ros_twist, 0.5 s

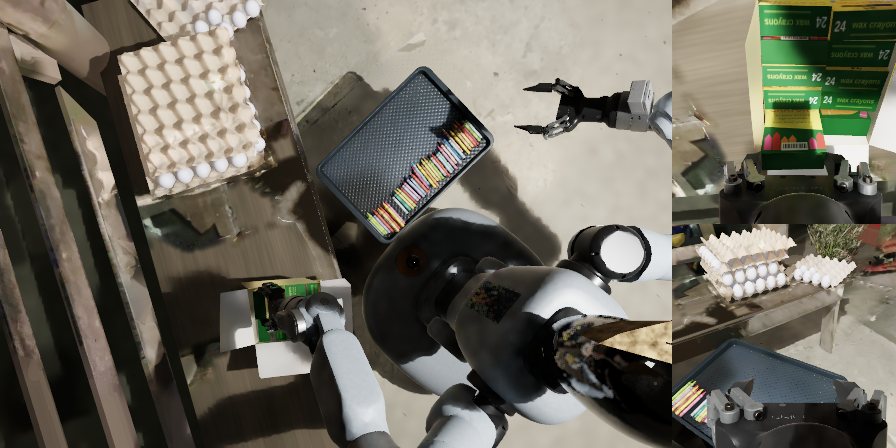R 279 -391 245, 74 35 -57, 41 -91 -2, 85. L 457 332 151, 39 33 -86, -70 71 -4, 66. Camera 404 111 1242, 3 -4 -100, -78 -63 0

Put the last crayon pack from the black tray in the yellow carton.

right_twist: {linear: {x: 0.000, y: 0.000, z: 0.000}, angular: {x: 0.00, y: 0.00, z: 0.00}}
right_gripper: {position: 0.086}
left_twist: {linear: {x: 0.003, y: -0.001, z: -0.061}, angular: {x: 0.02, y: 0.03, z: 0.02}}
left_gripper: {position: 0.050}
